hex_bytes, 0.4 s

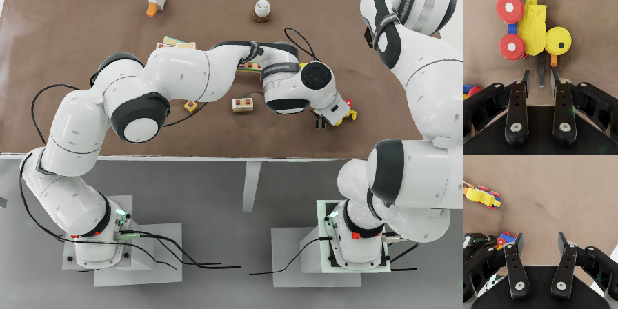R 419 935 712, -3 99 12, 94 -1 34, 56. L 284 1127 582, 26 95 20, -6 22 -97, 32. Camera 1153, 0 93 36, 100 0 0

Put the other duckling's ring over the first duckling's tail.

8008008008008008005B280F7FE8027FD80280BFF3
